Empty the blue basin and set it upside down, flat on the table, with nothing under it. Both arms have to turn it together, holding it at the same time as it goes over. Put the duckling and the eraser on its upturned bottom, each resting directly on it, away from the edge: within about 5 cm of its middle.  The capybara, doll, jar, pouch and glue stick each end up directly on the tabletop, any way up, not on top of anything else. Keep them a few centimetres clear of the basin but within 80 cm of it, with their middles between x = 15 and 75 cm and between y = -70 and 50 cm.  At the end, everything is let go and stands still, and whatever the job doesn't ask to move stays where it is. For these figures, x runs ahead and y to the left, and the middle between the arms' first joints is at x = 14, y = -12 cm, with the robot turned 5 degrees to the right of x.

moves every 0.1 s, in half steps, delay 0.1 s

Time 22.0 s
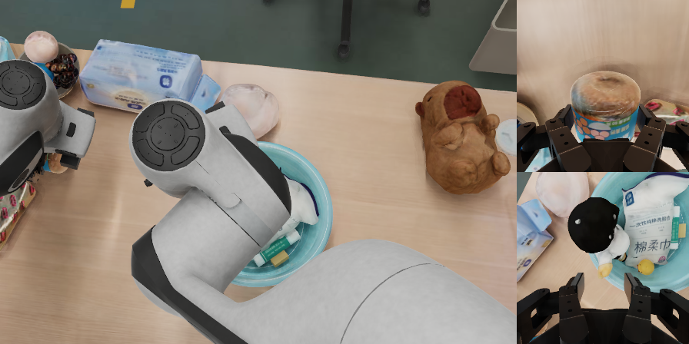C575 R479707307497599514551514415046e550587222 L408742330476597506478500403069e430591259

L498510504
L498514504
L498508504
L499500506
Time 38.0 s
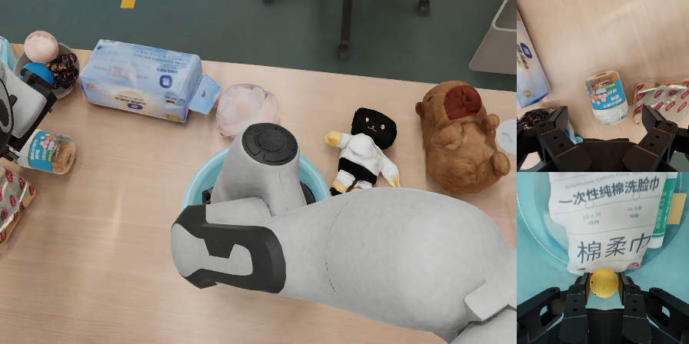C575 R486743288476595479553494415031e549595243 L412717330500600500450500413085e438585239

R500502502500500500469
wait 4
R498474500 L502500500499486506500
R500450500 L502500498497472512500
R500424498500504498490 L514500495497478512473
R501422494500510498490 L523498490497490506473
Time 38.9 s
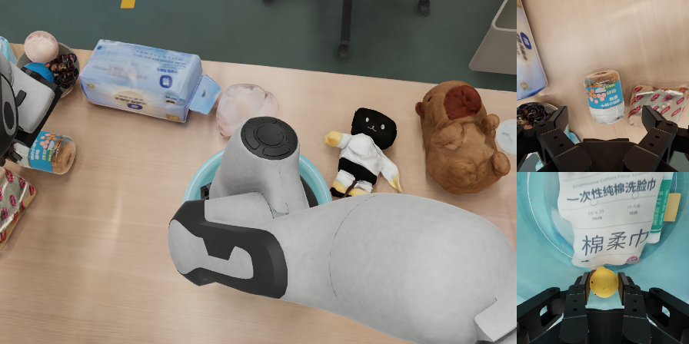C575 R486734290477595480552495415031e550593237 L413717329495600499462497408082e439584238

R501438494500510498490 L523498488498494502476
R510440495500512500490 L531498485498492504485
R518436496500514500490 L540500482501490506494
R520436496500512500490 L544498481499492506500
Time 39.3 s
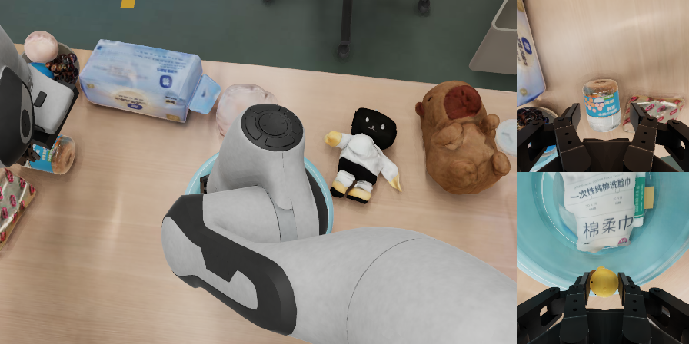C575 R487721290475595483544495410031e552588224 L419717326493600497467495406058e441584235

R535454492500514498490 L548496479501490506500
R552472497498516498490 L552498477499486506500
R572488499500514500490 L561498472499486508500
R570492497500512500490 L563496471499486508500
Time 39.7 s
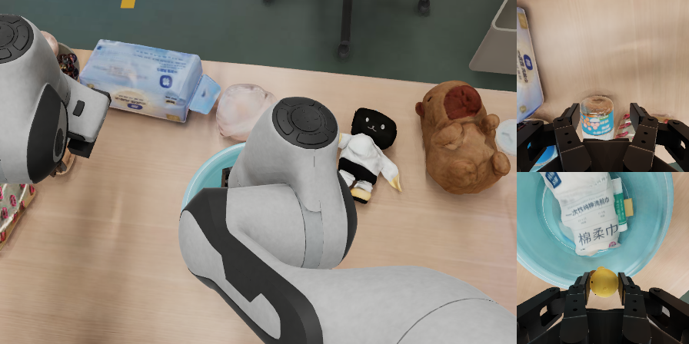C575 R497714290475596485534495406031e554585213 L430717321489599496476493403058e444584230

R568500495500512500490 L560496474501486508500
R570502495500512500490 L561498472501486506500
R568500499500512500490 L562498474501486506500
R568500497500510500490 L562498474501486506500
